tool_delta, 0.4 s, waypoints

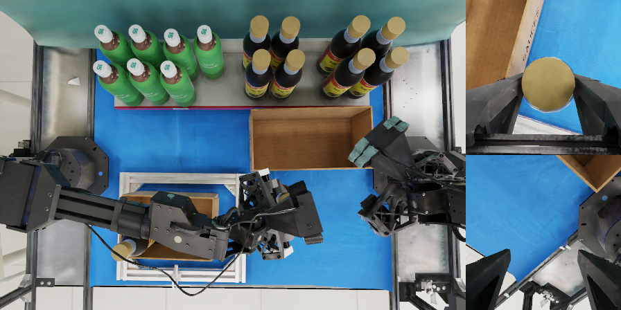R 261 550 -33, -1 100 0, 75 1 67, 54. L 90 588 -60, 57 81 17, 28 0 -96, 35. Camera 870, -2 100 6, 100 2 0

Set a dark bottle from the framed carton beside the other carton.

R500500500500500500501 L494497529502500498465
